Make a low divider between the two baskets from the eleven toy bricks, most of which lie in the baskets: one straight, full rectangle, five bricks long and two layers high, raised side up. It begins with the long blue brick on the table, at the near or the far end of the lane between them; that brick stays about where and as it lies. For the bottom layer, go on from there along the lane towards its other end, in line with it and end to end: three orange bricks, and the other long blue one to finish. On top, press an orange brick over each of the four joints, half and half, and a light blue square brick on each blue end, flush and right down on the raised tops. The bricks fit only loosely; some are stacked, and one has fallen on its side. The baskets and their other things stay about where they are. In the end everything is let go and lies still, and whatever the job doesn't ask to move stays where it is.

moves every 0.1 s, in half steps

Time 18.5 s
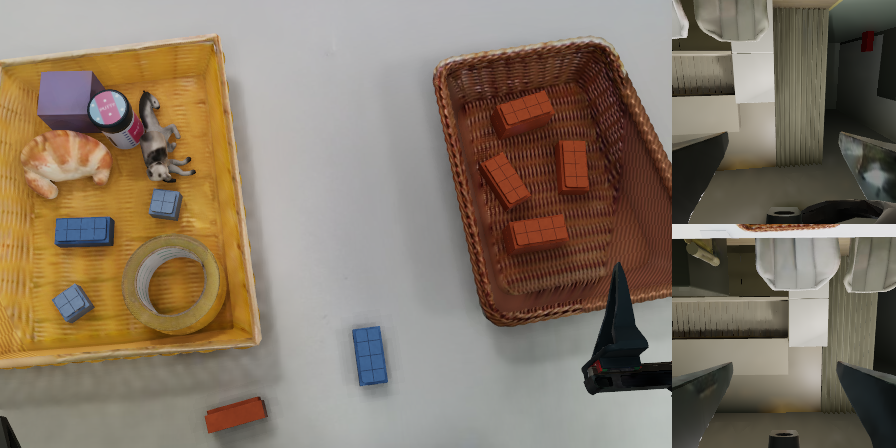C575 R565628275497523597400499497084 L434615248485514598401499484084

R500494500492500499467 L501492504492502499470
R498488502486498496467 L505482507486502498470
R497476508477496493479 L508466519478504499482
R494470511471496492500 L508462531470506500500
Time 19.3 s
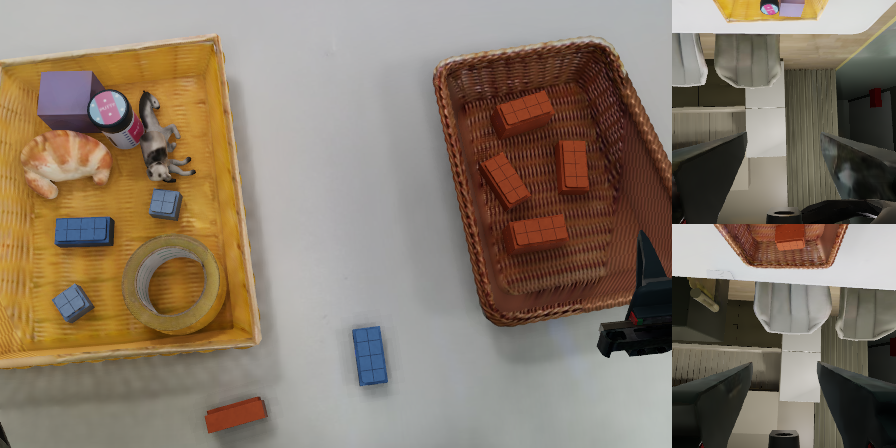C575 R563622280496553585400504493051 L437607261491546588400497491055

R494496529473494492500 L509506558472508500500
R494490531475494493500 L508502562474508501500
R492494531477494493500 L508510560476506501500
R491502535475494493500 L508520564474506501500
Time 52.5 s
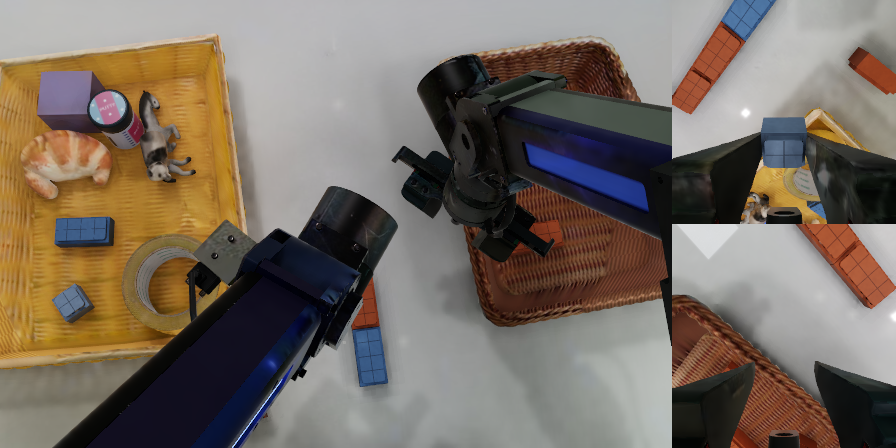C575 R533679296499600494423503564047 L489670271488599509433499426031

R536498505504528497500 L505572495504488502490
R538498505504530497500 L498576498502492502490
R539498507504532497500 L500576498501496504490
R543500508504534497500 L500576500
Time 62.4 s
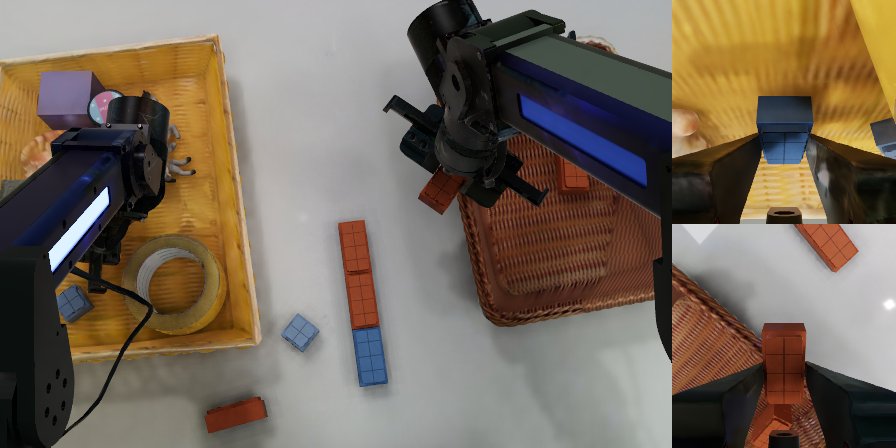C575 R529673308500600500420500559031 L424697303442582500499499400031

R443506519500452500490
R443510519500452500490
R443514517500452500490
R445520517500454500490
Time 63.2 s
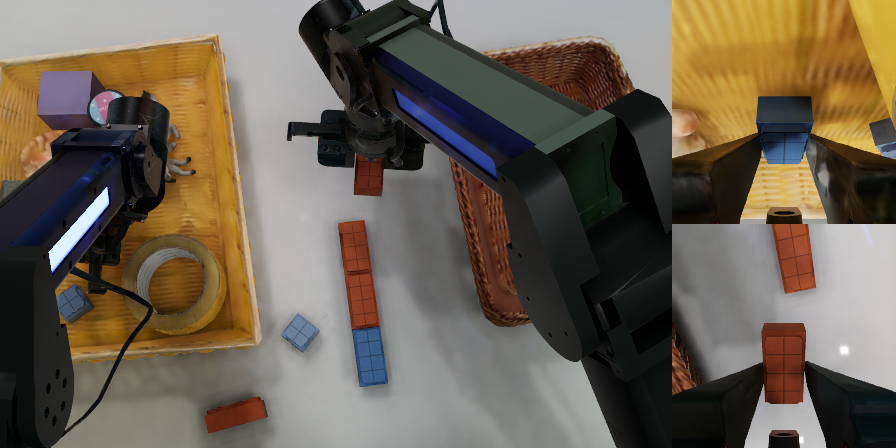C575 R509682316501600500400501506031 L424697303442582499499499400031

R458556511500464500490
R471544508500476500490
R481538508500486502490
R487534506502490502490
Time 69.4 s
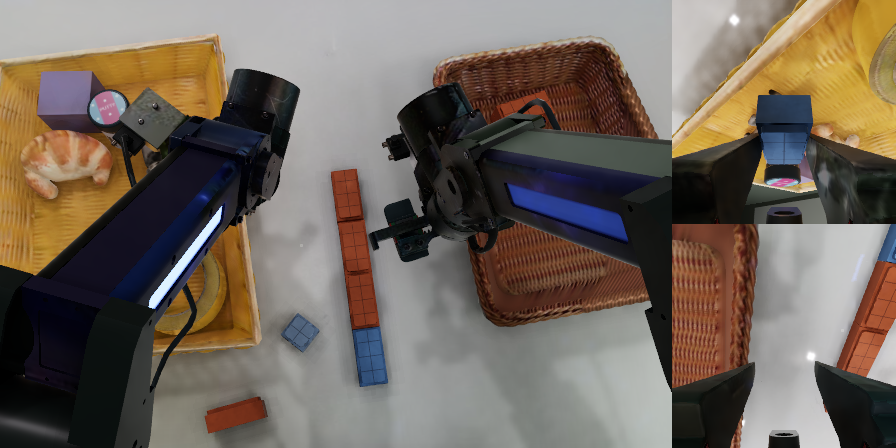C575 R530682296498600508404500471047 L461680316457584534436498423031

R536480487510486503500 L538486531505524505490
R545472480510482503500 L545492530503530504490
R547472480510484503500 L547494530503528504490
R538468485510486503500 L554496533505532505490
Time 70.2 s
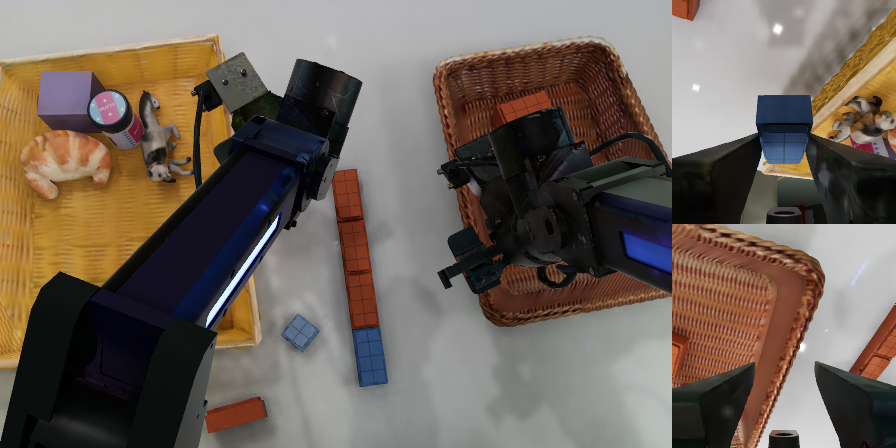C575 R543673289495599514409501458047 L481680324473584548413499451031

R509482495 L548502530505528505490
R502490498 L550504531505528505490
R498496500 L560508534506534503490
R498496500 L547508530504528502490
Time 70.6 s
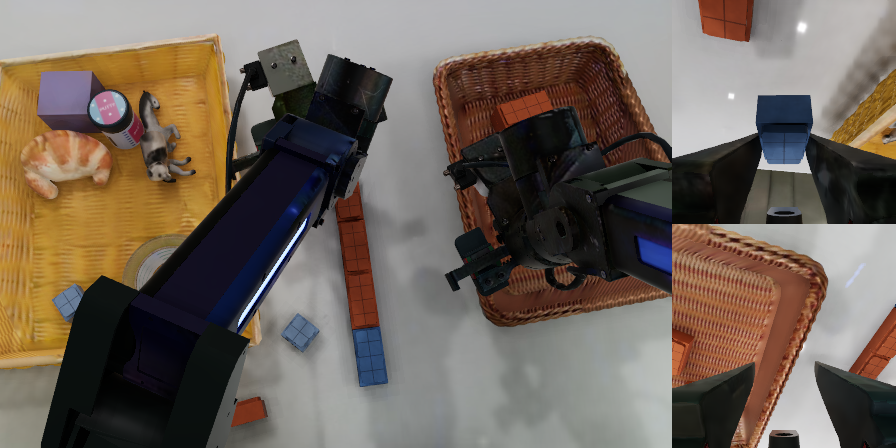C575 R544672289495599515409501458047 L492682328483584552405500470031

R498496500 L547518528504528502490
R498496500 L549524528505528505490
R498496502 L538522521503522504490
L526524515503516504490
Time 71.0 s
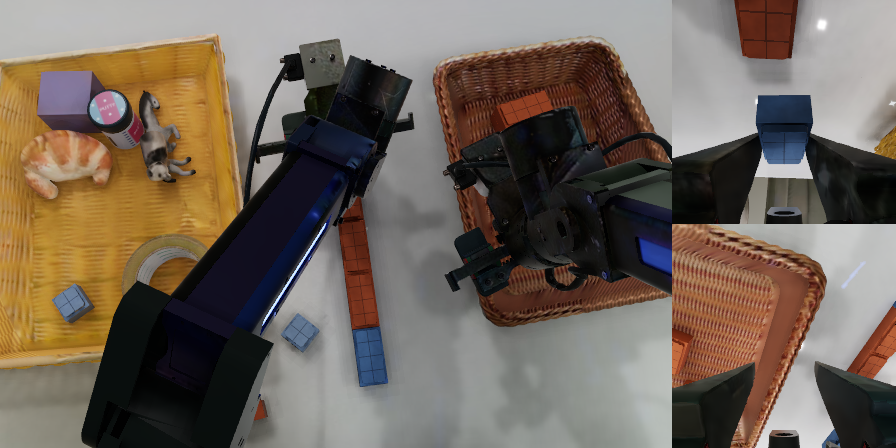C575 R543672289494599515410501457047 L500687331492584554401500485031

L518524516506512503490
L512530516506510503490
L508516513506506503490
L506508513506502503490
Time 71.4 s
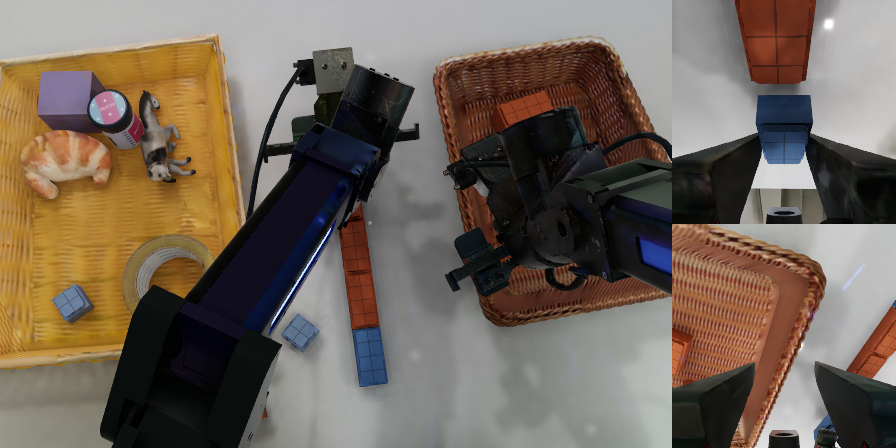C575 R543672289494599515410501457047 L502692332494584554400500490031

L502508514508500503490
L499514510
L497514506
L499506506506498503490
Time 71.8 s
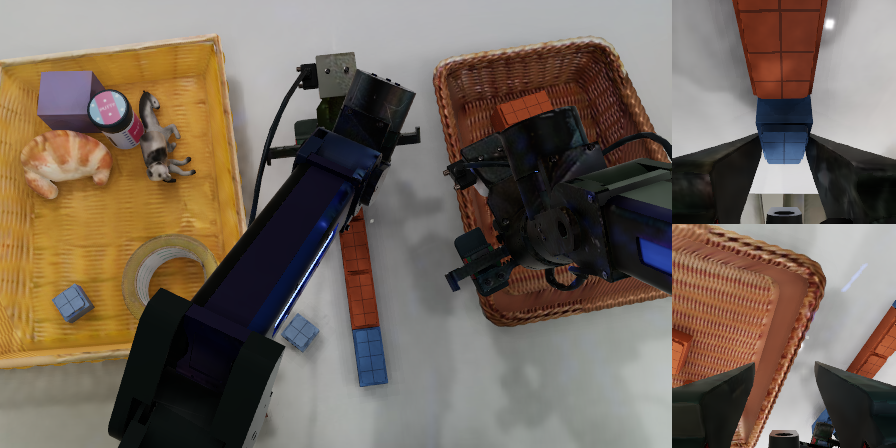C575 R543672289494599515410501457047 L503695332495584554400499491031

L499504504508498501490
L498506504506498503490
L497500508506498501490
L499496510508498501490
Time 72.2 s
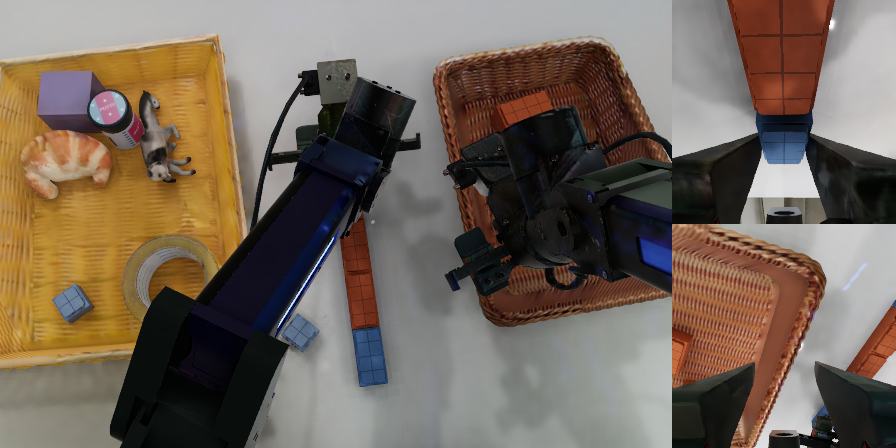C575 R543672289494599515410501457047 L503697331495584554400499491031

L497498506506498501490
L499494508506498501490
L499494508506498503490
L499494508506498503490
L499494508
L497494508
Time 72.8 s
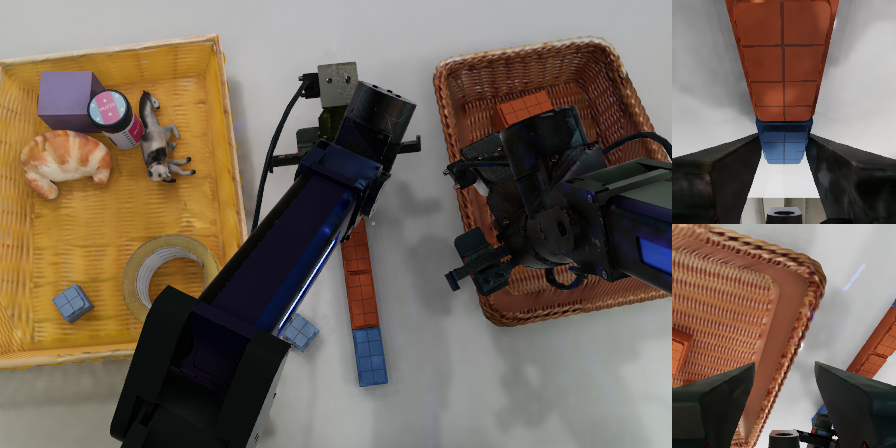C575 R543672289494599515410501457047 L503698330495583555400499491031

L497494510
L497496508
L499496506
hold
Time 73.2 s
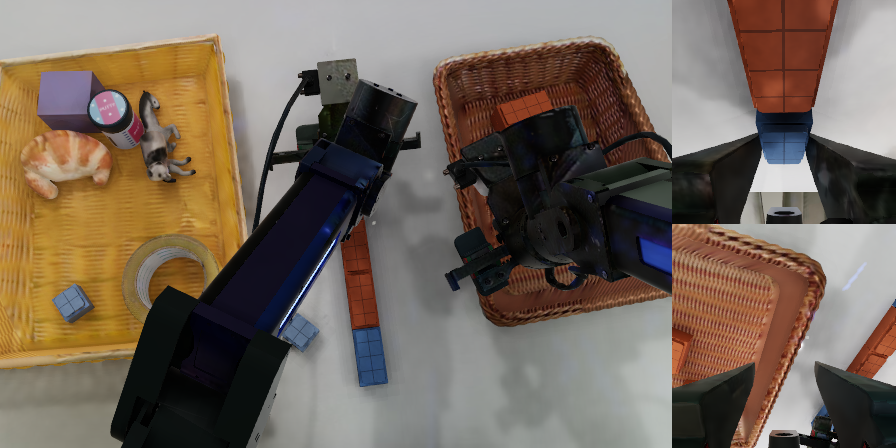C575 R543672289494599515410501457047 L503697332494582556400499490031

hold
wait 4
L499500496500498500490
L499498492500496500490
L500498488
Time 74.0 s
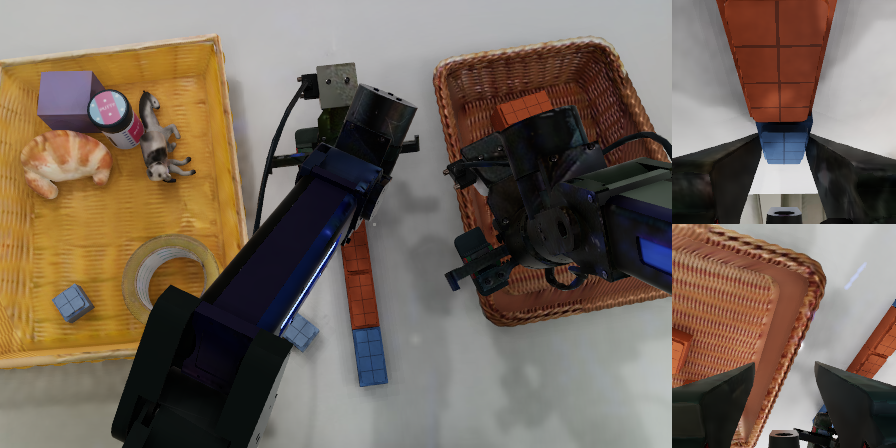C575 R543672289494599515410501457047 L502698331492582556401498490031

L503494490
L503494492
L503494492
L503494494
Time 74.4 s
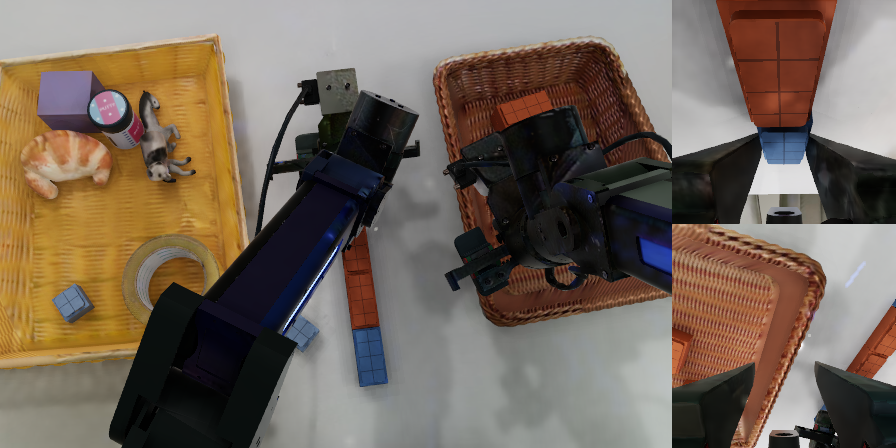C575 R543672289494599515410501457047 L502698329492582557401498489031

L502494496
L502496498
L502498498
L502498498
L502498498
L502502498
L502504498
L502506496
L502510496
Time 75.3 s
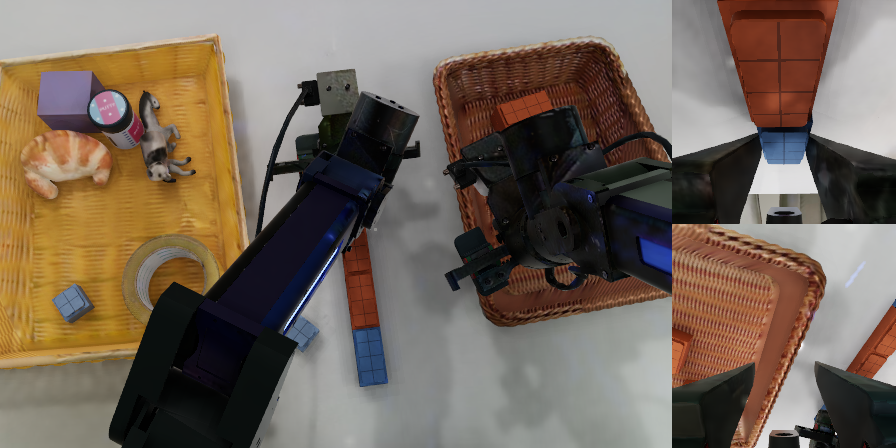C575 R543672289494599515410501457047 L502698329492582557401498489031

L501510496
L501508494
L499510494
L499510494
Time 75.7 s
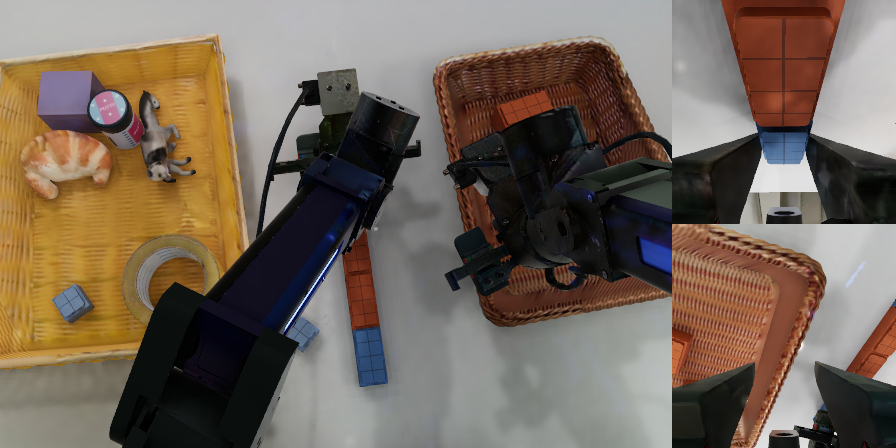C575 R543672289494599515410501457047 L503698329492581558401499489031

L499510494
L499508494
L499508494
L499508494
L501508494
L501508494
L501506494
L501506494
L501506494
L501496496
L501486496
L502486498
L505488505
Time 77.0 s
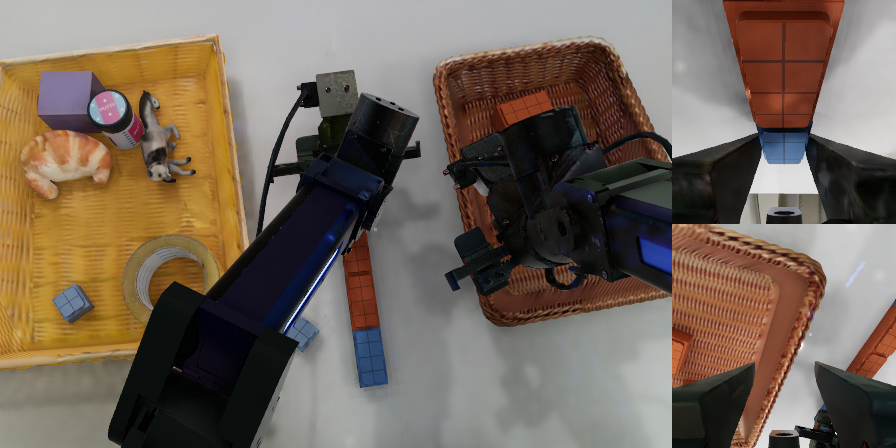C575 R543672289494599515410501457047 L502698329492582556401499488031

L505488507
L505492509
L503494506
L503496506
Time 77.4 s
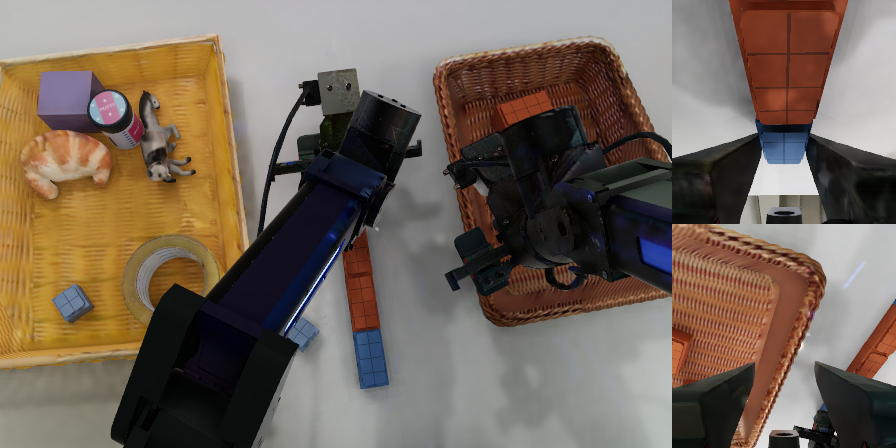C575 R543672289494599515410501457047 L503698329492582556401499488031

L503496504
L501498504
hold
L502496502
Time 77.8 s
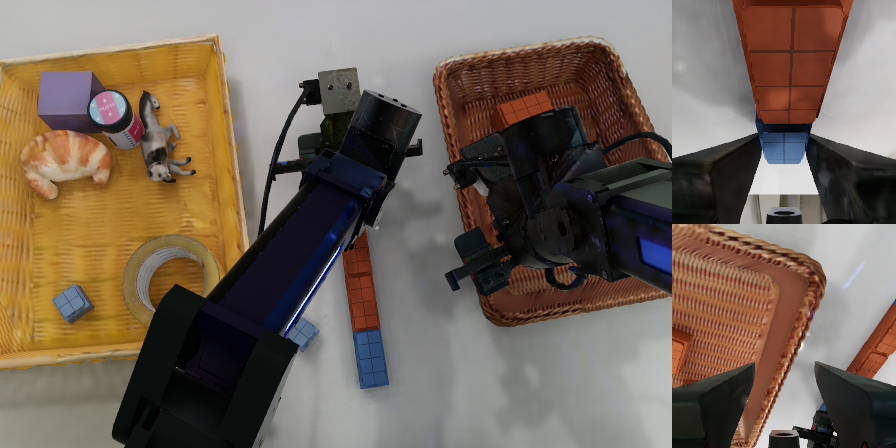C575 R543672289494599515410501457047 L503698329492582556401499488031

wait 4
L500498500
hold
L500500500500500500516
L500500500500500500516
L500500500500500500514
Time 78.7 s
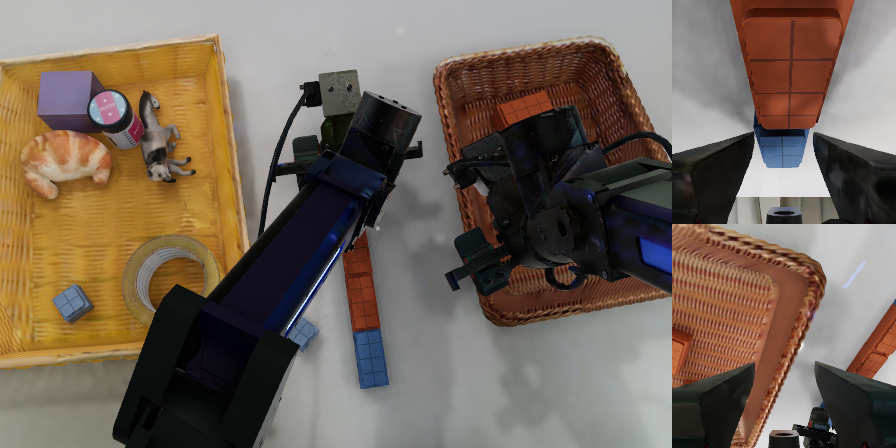C575 R543672289494599515410501457047 L503699329492583556401499489045

L499496504
L499492506
L499494506
L501492506
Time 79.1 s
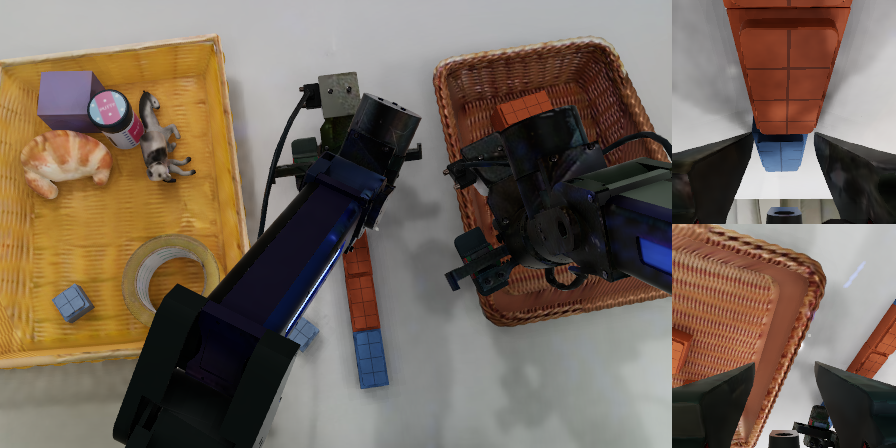C575 R543672289494599515410501457047 L503699328492583555401498489045

L501472506
L499454504
L491432495500498500500
L482422484496498499500
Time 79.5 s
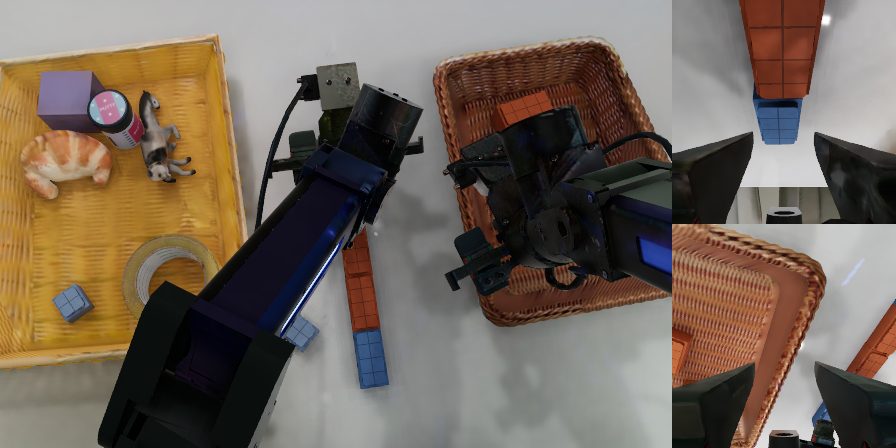C575 R543672289494599515410501457047 L502691327492583555401498489045

L482440484
L470462470492498497500
L458478452488498496500
L454476448489496494500
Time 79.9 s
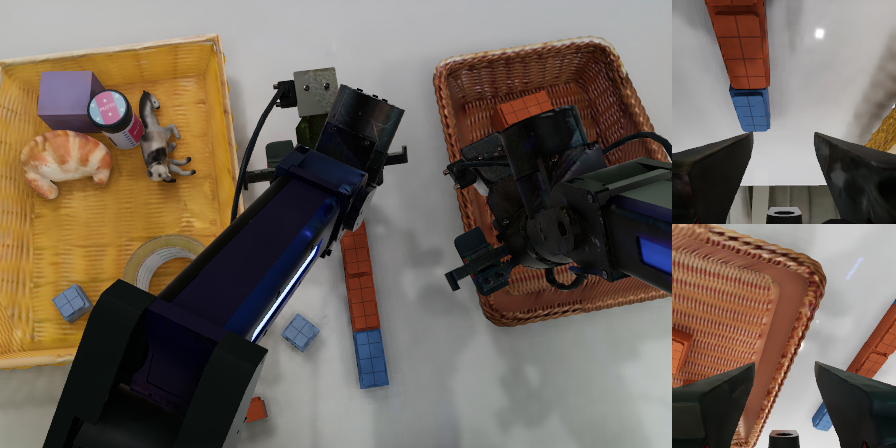C575 R543672289494599515410501457047 L496685320491586550401497488045

L456474452493496495500
L456480450491496495500
L454486448489496494500
L452488447489496494500
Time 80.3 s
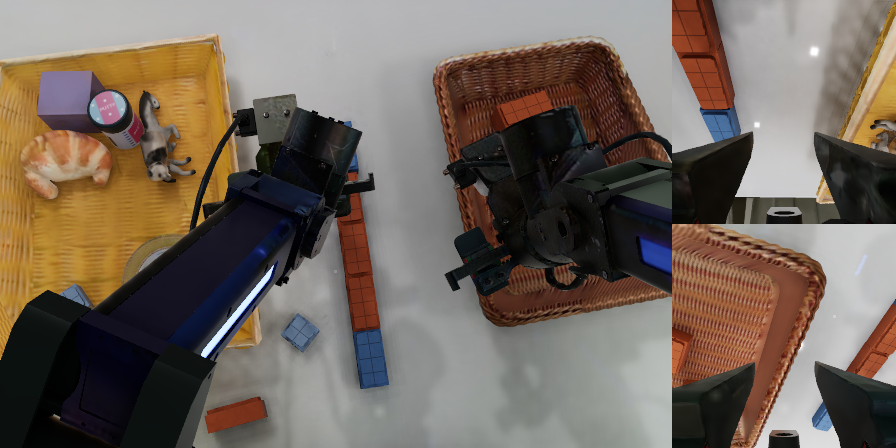C575 R543672289494599515410501457047 L486682309492590543401498486045

L452488447491496495500
L454488448491496495500
R488496496500496500500 L454490448491496495500
R475492491500494500500 L452490447489496494500
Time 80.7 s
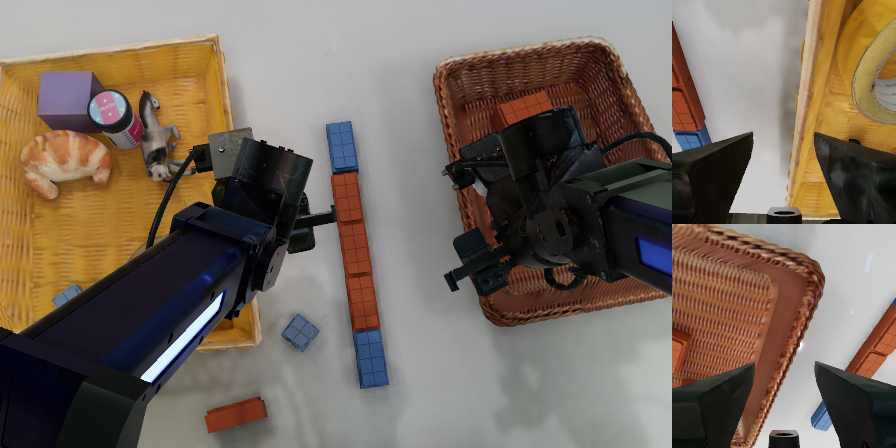C575 R542671288494599515410501456047 L477681298492593536402499482045

R467488488500492500500 L452490447489498494500
R454490484500490500500 L453490445489498494500
R442494480500488500500 L453490443488498496500
R436496478500486500500 L455490446488498496500
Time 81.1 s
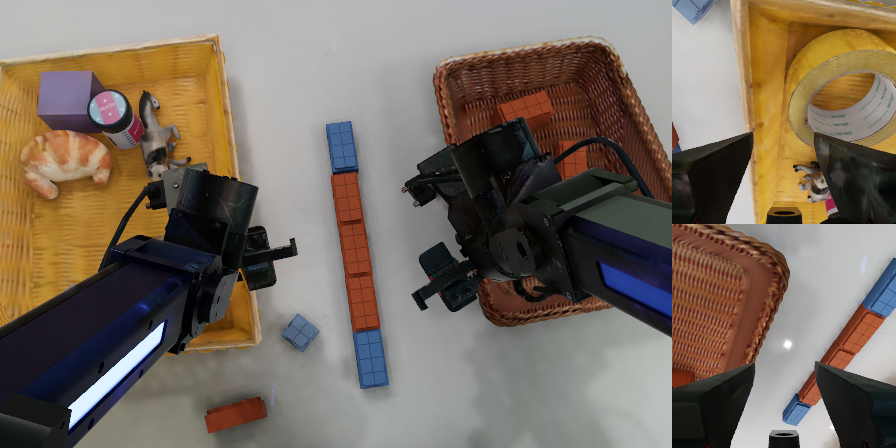C575 R533670285492599514414500448047 L468680287493596528402499480045

R435498475500486500500 L455490446488498496500
R431500475500486500500 L455490444489500494500
R429502473500484498500 L453490441488500496500
R456504482498490498500 L470492464492500497500
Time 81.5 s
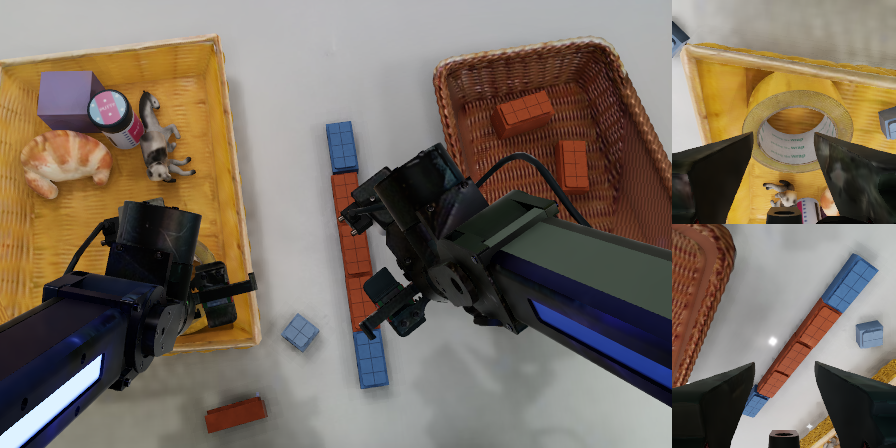C575 R519669281489598514421500439047 L459679277495598521402499479045

R456508482498492498500 L472490464492500497500
R446514479498490498500 L466488453490500497500
R429516471500484498500 L453486441486498496500
R456510482500490498500 L469490460490498497500
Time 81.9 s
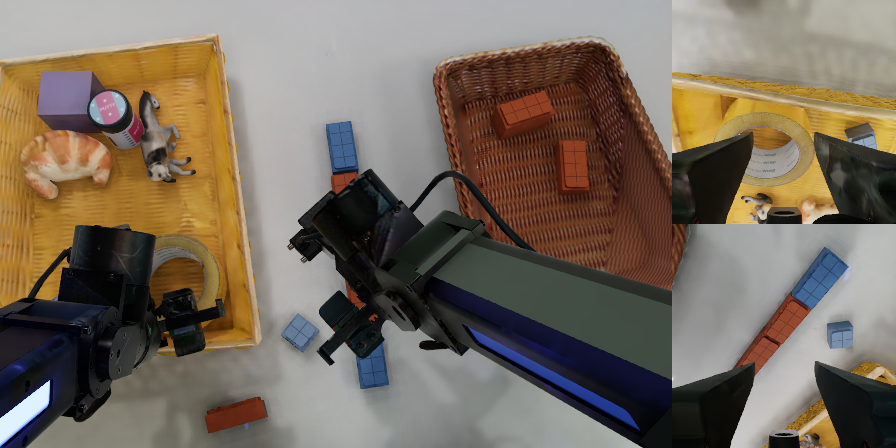C575 R509671277489599512426500432047 L452677269496599515403499477045

R455516486500492500500 L476490465492500497500
R447524485500490498500 L475486460492500497500
R433532475500484498500 L464482453490498497500
R456520484500490500500 L476486467492500497500
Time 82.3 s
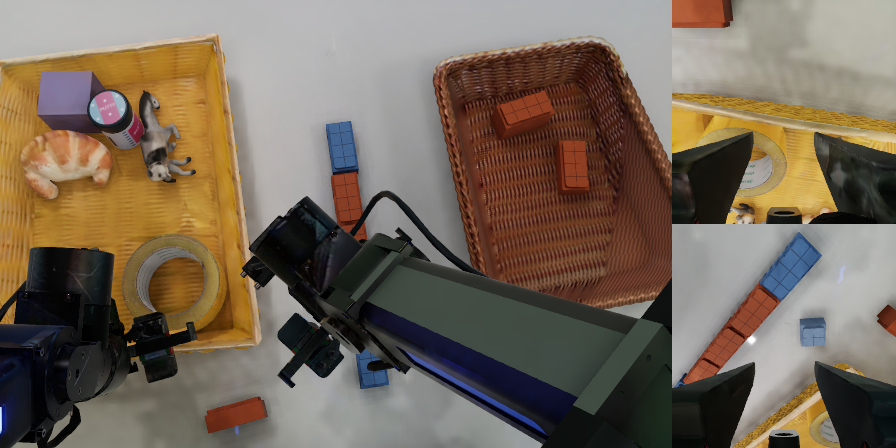C575 R499675273488599511432500426047 L446675263496599511403499476045

R463528489500494500500 L482488471492500497500
R465538489500494500500 L484486472494500497500
R462542485500492500500 L482486471494500497500
R473528490 L489490478
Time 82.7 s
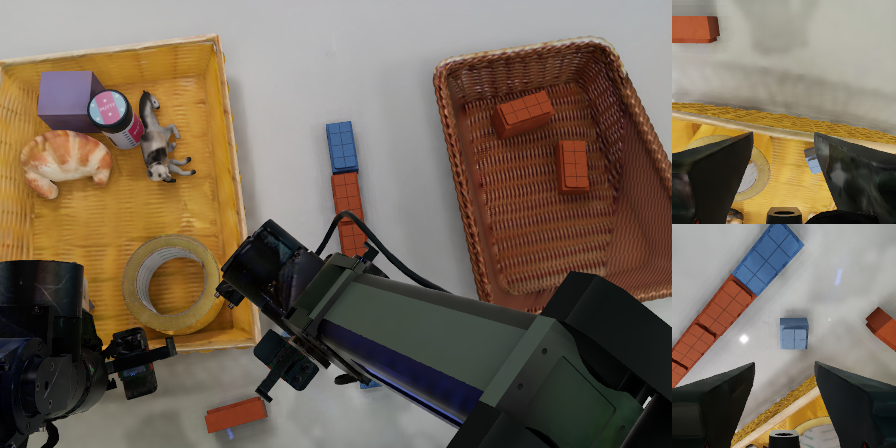C575 R493680271487599510436500423047 L443674259497600508403499475045

R482526496502498500500 L494492483
R488528496 L496490487496500498500
R492530497 L495490489
R492524499502498498500 L495492489
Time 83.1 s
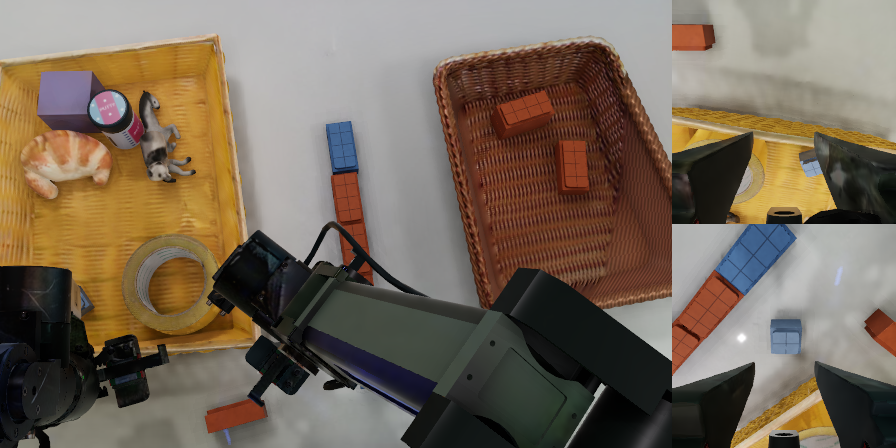C575 R491685271487599510437499422047 L441673257497600507403499475046

R492520499 L497492492
R496514499 L499494492
R500516500 L501494494
R500518500 L501496496
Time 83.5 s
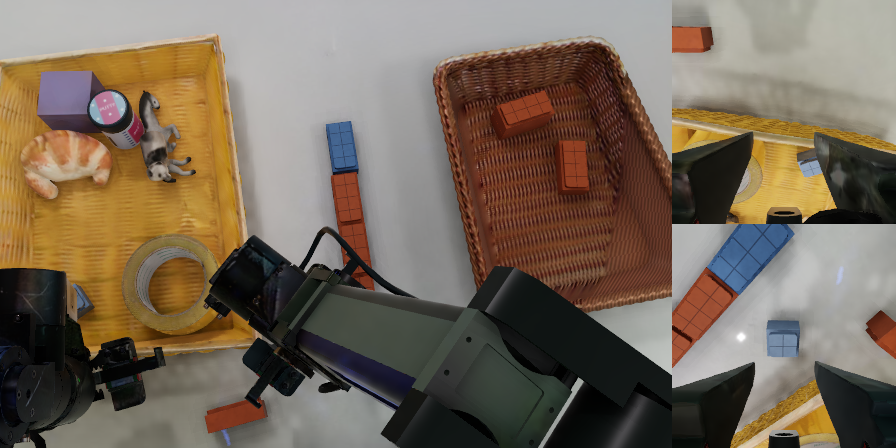C575 R490687270487599510438500422047 L441672257497600506403499475046

R500522500 L502496496
R500516500 L502496496
R500510500 L502496496
R500506500 L501496496
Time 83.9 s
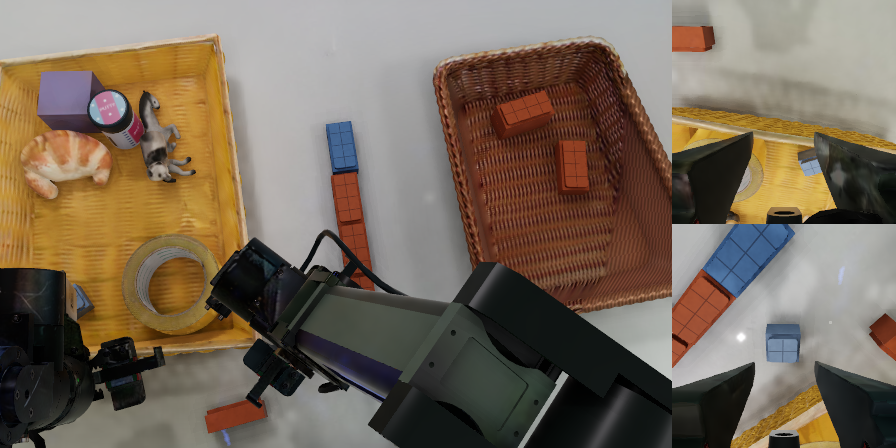C575 R489689270487599510438500422047 L441672257498600507403500475046

R502506498
R502506498
R502504498
hold
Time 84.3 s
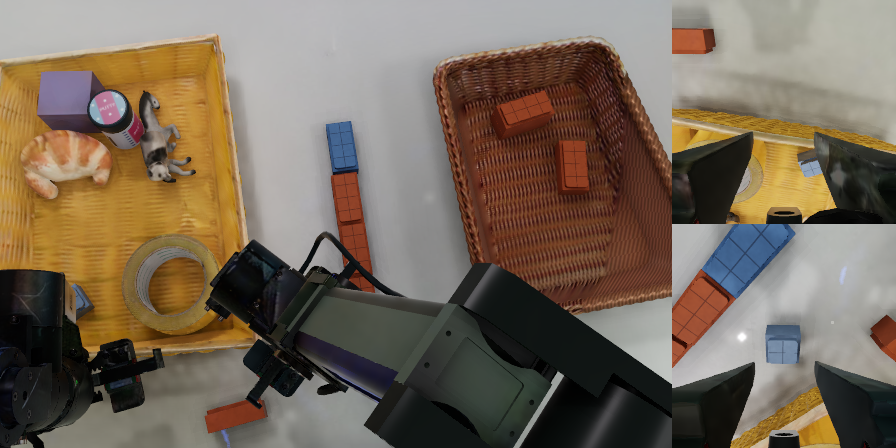C575 R490689270487599511438501422047 L441672256498600506403500475046

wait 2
R506496517498506500500
R510488534498514500500
R515486558496524499500
R519490569496528498500
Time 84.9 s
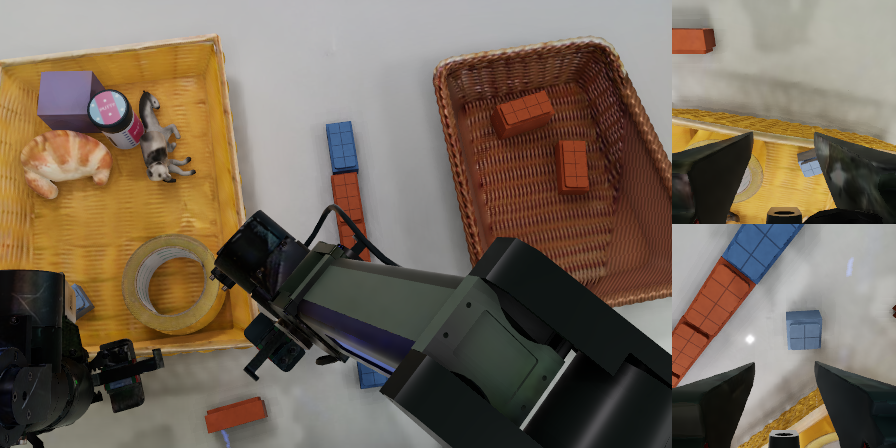C575 R491688278488599512430500428047 L441672256498600506403500475046

R517494553496522498500
R520498551494522497500
R518498561494526497500
R522496567496528498500
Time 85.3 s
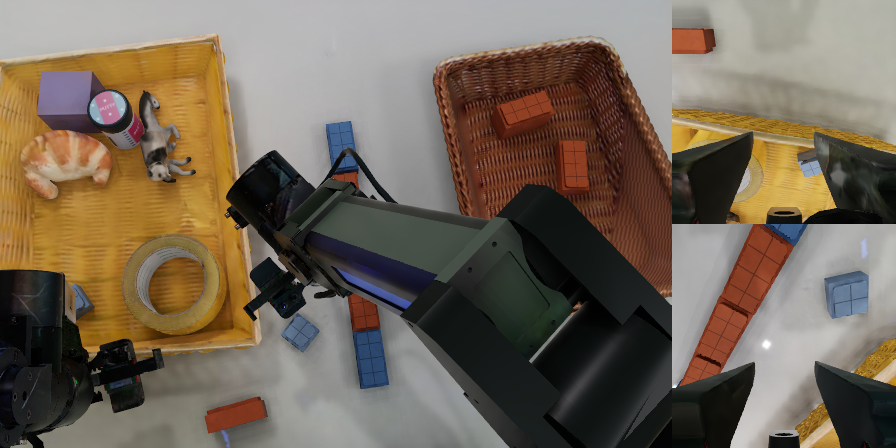C575 R494687290491599512420500440047 L441672256498600506403500475046

R522498565496528498500
R522500567494528497500
R524500564494528497500
R524500564494528497500
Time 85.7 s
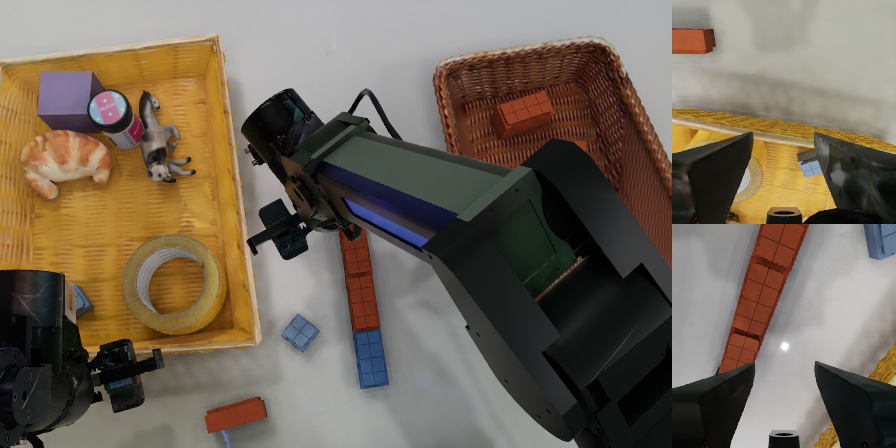C575 R496687303494599511411499455047 L441672256498600506403500475046

R524502566494530497500
R522502561494528497500
R525504558495526495500
R520504551495524495500
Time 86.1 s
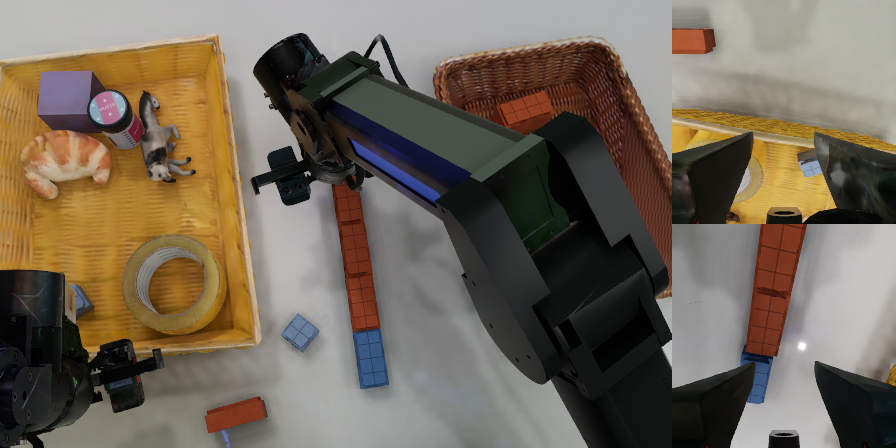C575 R499688315496599510404499471047 L441672256498600506403500475046

R521506543494522497500
R517504526496514498500
R516504520496512498500
R511502522498510498500
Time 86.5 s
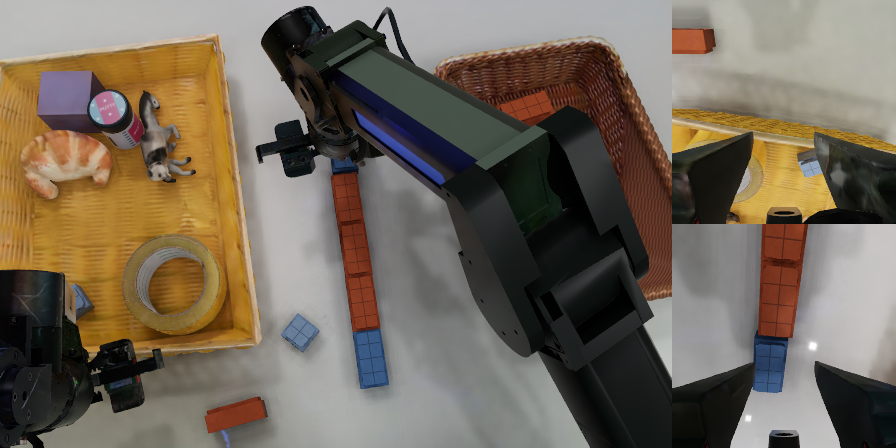C575 R501688321498600509402500479047 L441672256498600506403500475046

R513504522498510498500
R512504518498510498500
R510504513496508498500
R510504513496508498500
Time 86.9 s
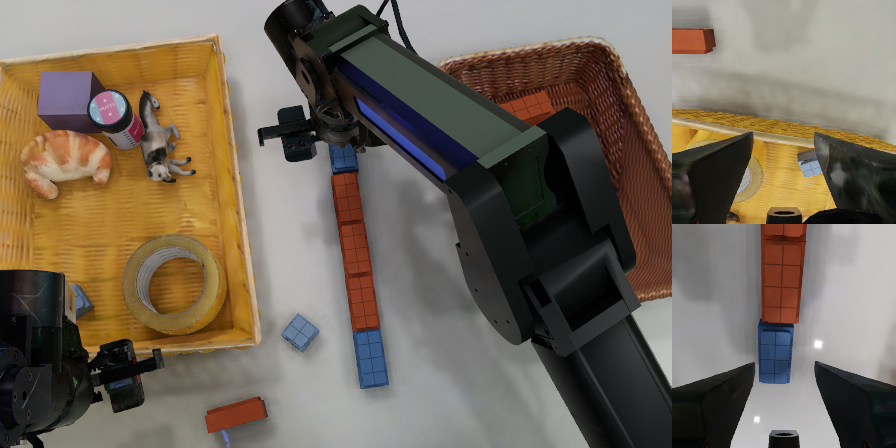C575 R501689325498600509401500484047 L441672256498600506403500475046

R512506514498506498500
R512508514498506498500
R509506509
R508502503
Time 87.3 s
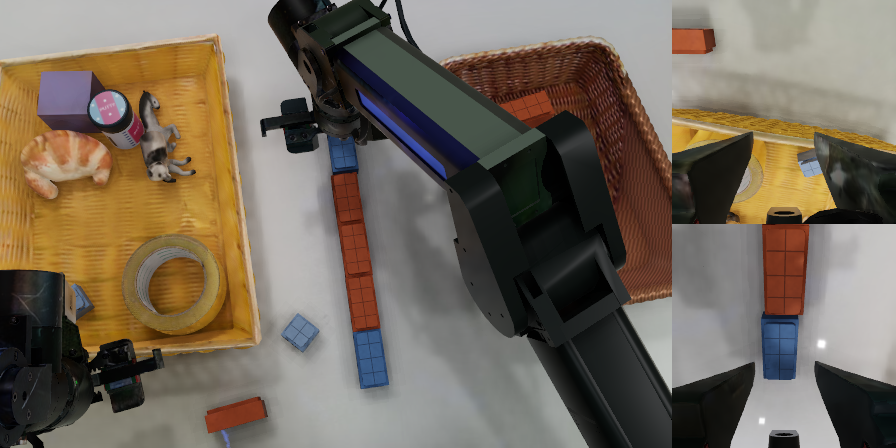C575 R502690327499600508401500487047 L441672256498600506403500475046

R508500499
R506500501
R506500501
R508500501
R506500501
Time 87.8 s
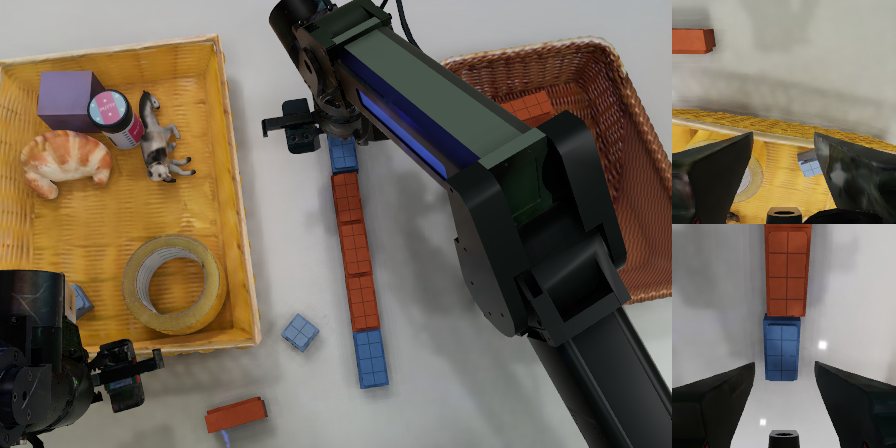C575 R503690327499600508401500487047 L441672256498600506403500475046

R504500502
hold
hold
hold
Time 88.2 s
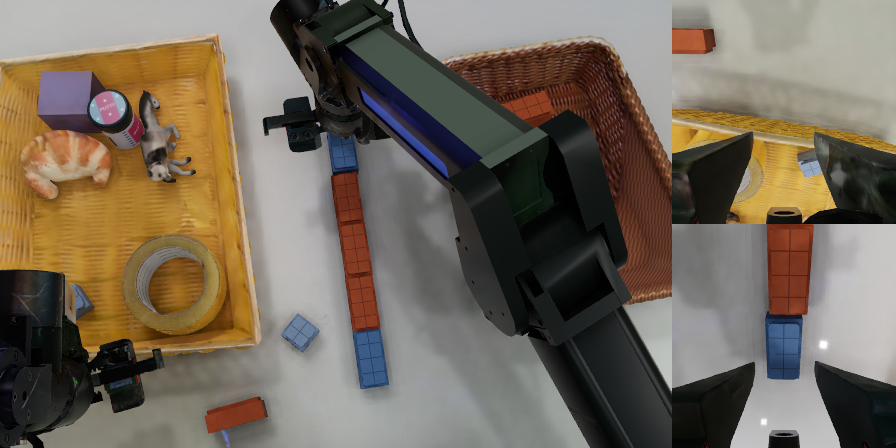C575 R503690327500600508401501488047 L441672256498600506403500475046

hold
R500512500
R500522500
R500520500
R498516504
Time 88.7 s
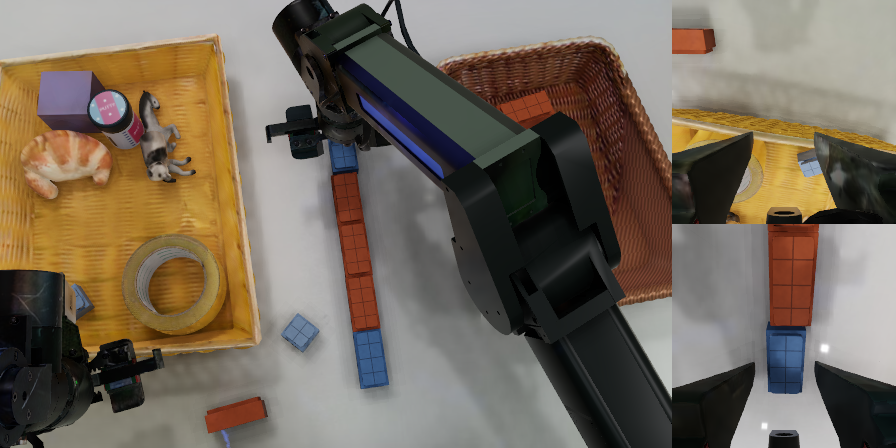C575 R503693326500600507401501488047 L441672256498600506403500475046

R497514506
R498516504
R500512502
R499512504
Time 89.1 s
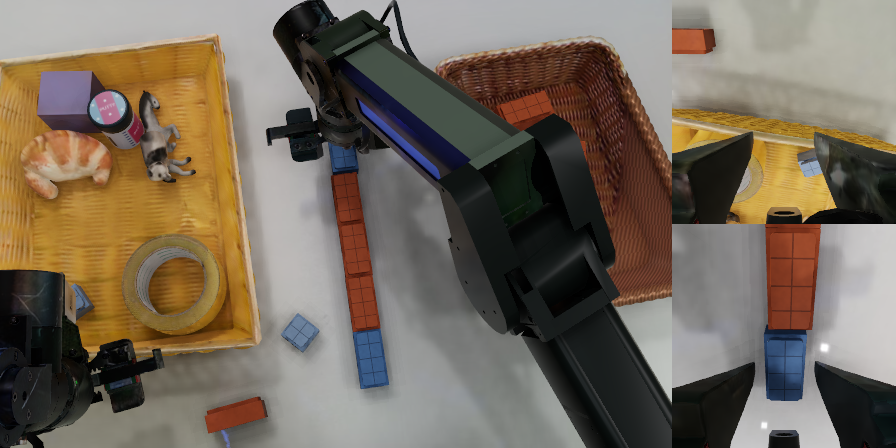C575 R503696326500600507401501488047 L441672256498600506403500475046

R498514504
R498510502
R498504502502502500492
R497498506502502502492
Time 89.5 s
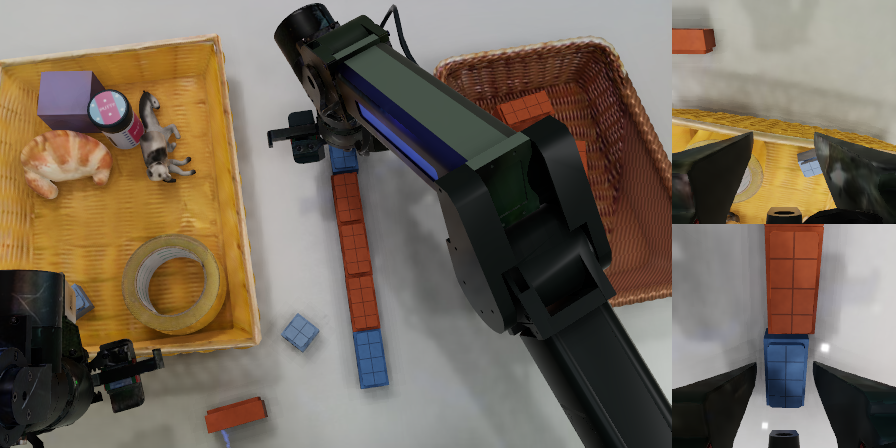C575 R503698326500600507401501488042 L441672256498600506403500475046

R498498504502500502495
hold
hold
R496496501
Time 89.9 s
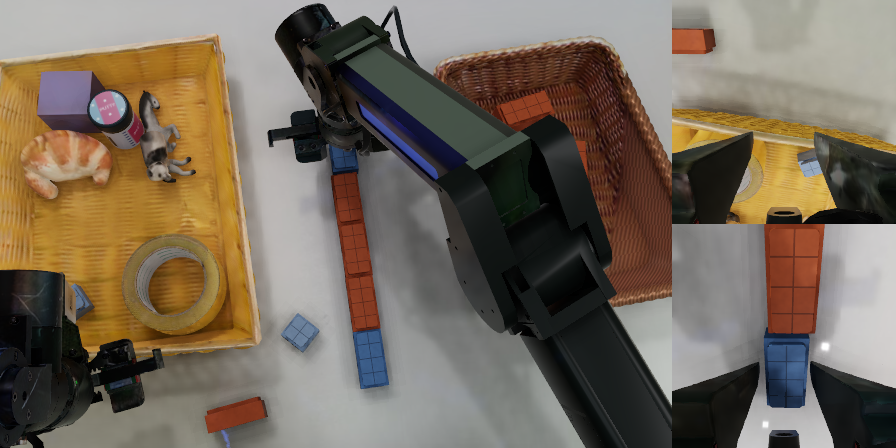C575 R503698327500600508401501488040 L441672256498600506403500475046

R498496502500500500461
R498496502500500500461
R498498500500500500470
R498500498500500500470
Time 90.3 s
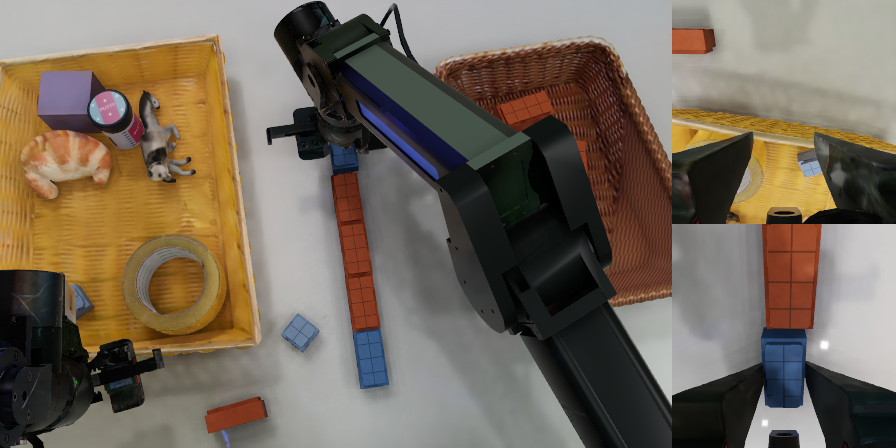C575 R503697327500600508401501488031 L441672256498600506403500475046

R500502498498500500470
R498502498
R498504500
R501510496
